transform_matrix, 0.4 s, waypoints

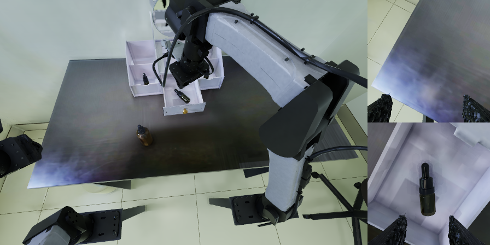R 398 -51 171, 17 11 -98, 56 -83 0, 40. L 190 380 173, 46 23 -86, 45 -89 0, 64. Camera 55 1 568, 44 -8 -90, -9 -99 4
right matrix: 0.813 0.556 0.174 0.398 0.544 -0.831 0.112 -0.051 0.206 0.004 -0.978 0.171; gripper: 0.040
left matrix: 0.768 0.448 0.458 0.190 0.386 -0.894 0.228 0.380 0.512 0.002 -0.859 0.173; gripper: 0.064

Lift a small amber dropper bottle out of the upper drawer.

right matrix: 0.779 0.626 0.038 0.386 0.620 -0.778 0.097 -0.058 0.090 -0.052 -0.995 0.092; gripper: 0.039
left matrix: 0.768 0.448 0.458 0.190 0.386 -0.894 0.227 0.380 0.511 0.002 -0.860 0.173
